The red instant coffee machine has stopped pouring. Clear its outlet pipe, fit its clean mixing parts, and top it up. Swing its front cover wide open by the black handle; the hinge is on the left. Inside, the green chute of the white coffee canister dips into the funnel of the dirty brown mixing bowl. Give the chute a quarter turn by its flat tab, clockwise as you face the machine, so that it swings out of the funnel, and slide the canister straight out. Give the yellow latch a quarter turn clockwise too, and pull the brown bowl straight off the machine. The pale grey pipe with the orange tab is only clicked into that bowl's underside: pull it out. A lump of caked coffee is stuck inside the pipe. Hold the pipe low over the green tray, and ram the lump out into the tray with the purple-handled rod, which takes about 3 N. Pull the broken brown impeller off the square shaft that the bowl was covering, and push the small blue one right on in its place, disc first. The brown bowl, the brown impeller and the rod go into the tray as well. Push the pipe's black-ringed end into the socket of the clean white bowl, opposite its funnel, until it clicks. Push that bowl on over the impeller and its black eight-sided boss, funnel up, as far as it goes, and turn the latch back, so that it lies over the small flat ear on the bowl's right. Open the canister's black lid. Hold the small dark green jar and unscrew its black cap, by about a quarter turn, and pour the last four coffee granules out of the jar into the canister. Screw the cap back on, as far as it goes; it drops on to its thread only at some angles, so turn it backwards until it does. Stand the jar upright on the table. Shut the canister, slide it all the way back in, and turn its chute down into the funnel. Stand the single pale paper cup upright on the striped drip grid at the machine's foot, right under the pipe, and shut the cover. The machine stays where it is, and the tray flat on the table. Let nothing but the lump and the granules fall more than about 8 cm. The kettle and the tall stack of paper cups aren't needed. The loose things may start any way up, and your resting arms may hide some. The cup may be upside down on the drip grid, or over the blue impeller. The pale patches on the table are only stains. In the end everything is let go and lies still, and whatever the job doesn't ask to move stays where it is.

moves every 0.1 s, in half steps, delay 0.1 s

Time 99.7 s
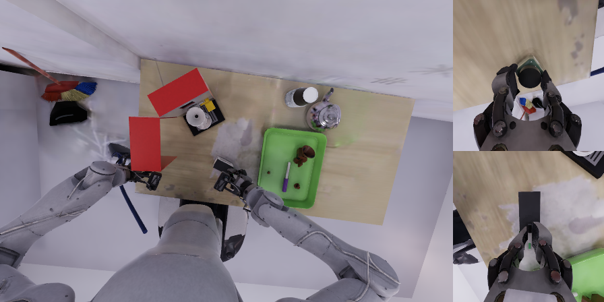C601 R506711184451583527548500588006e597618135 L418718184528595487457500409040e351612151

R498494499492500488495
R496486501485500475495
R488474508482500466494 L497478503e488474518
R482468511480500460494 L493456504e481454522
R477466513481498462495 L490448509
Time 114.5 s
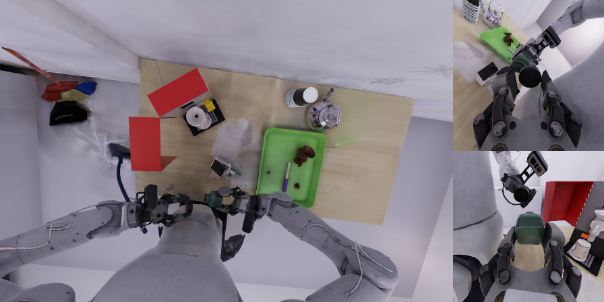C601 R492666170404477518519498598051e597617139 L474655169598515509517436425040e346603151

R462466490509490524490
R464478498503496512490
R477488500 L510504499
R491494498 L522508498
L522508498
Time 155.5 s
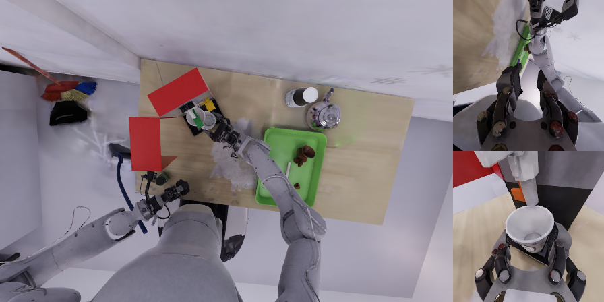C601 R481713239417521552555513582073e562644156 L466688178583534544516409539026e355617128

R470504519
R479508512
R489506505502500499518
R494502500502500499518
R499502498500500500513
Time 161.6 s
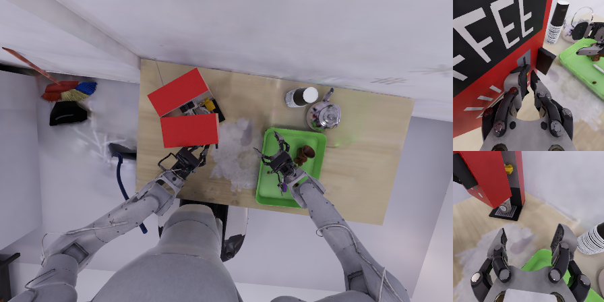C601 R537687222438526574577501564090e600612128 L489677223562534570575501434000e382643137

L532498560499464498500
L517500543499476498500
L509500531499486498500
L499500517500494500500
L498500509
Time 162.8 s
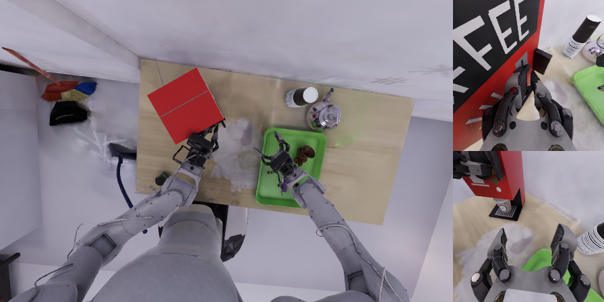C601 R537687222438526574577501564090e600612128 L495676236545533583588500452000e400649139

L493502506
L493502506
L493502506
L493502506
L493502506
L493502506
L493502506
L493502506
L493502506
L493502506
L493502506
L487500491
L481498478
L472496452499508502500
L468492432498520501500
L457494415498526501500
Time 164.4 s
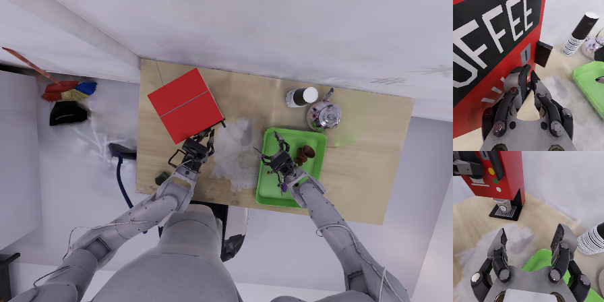C601 R537687222438526574577501564090e600612128 L491676230548534581586500449000e393647136

L448494407500528500500
L449496417500526500500
L455496430500524500500
L474496462500514500500
L490500486
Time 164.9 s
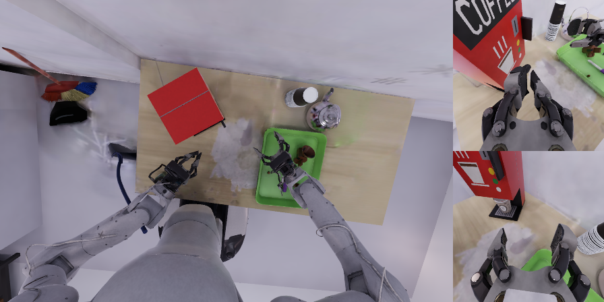C601 R537687222438526574577501564090e600612128 L480675211565534568573500431000e372635130

L501496498
L501496498
L501498498
hold
hold
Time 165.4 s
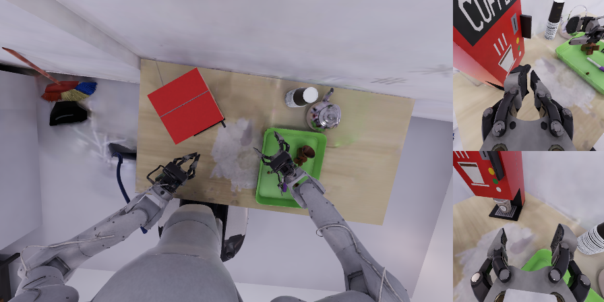C601 R537687222438526574577501564090e600612128 L479674210565534568572500431000e370634130

hold
hold
hold
hold
hold
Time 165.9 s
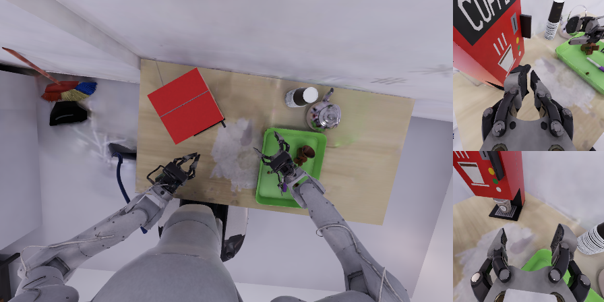C601 R537687222438526574577501564090e600612128 L479674210565534568572500431000e370634130

hold
hold
hold
hold
hold
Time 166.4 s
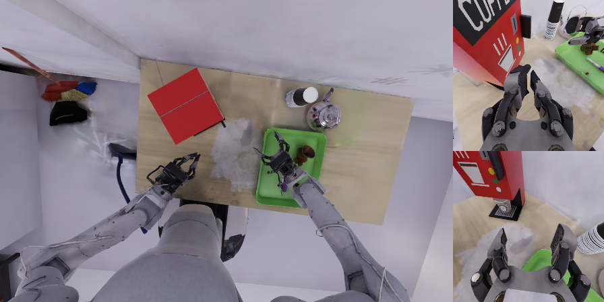C601 R537687222438526574577501564090e600612128 L479674210565534568572500431000e370634130

done
